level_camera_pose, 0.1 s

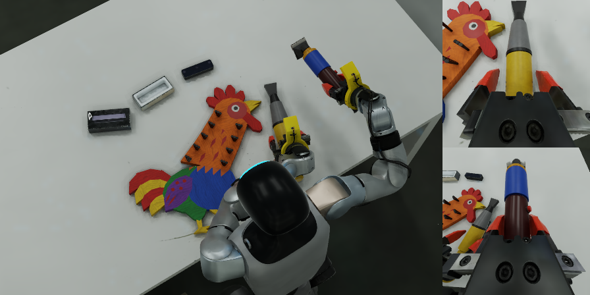R 278 1530 831, -46 58 67, 83 1 56, 39. L 165 1637 728, -16 70 69, 98 1 22, 66. Camera 1672, 0 92 39, 100 0 0
R569883458454558567583501556039 L541909432484570569598501522066

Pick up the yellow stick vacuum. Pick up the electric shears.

R569883458454558567583501556000 L540902431487569571598500518066
